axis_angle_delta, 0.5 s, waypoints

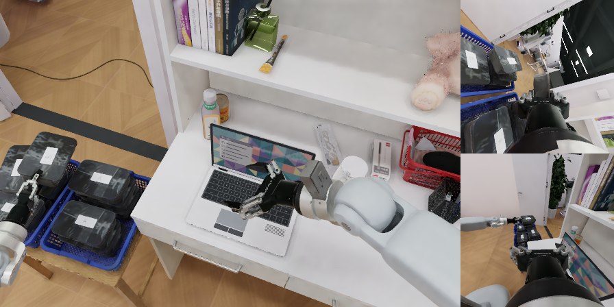R 475 47 304, 23 83 -50, 96 -26 0, 102. L 455 615 112, 95 24 -19, 25 -27 93, 46. Camera 87 -55 1003, 55 16 -82, 27 -96 0

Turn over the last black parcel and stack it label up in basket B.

right position: 0.0 0.0 0.0; rotation: 0.38 -0.74 0.55 0.1; gripper: 10.2
left position: 0.8 13.9 -1.6; rotation: -0.93 0.10 0.35 17.2; gripper: 0.1
